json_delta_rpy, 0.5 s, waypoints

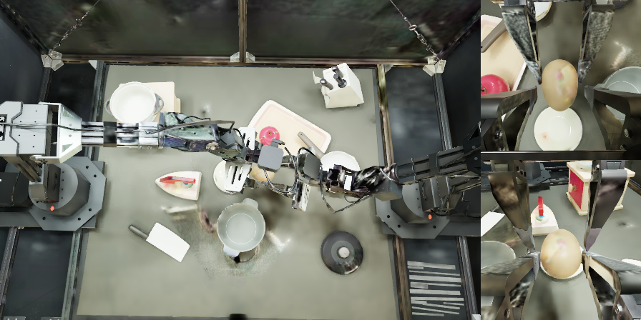R 37 -69 125, 19 92 -33, 98 -21 0, 41. L 41 -46 130, -11 -49 -86, -98 21 0, 54. Camera -186 -8 1001, 28 1 -96, 2 -100 0

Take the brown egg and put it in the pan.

{"right": {"position": {"x": 0.8, "y": -30.4, "z": 0.5}, "rotation": {"roll": -3.4, "pitch": 1.9, "yaw": 0.4}, "grip": 0.64}, "left": {"position": {"x": 44.2, "y": 9.1, "z": 27.0}, "rotation": {"roll": 2.7, "pitch": 3.8, "yaw": -12.0}, "grip": 1.00}}
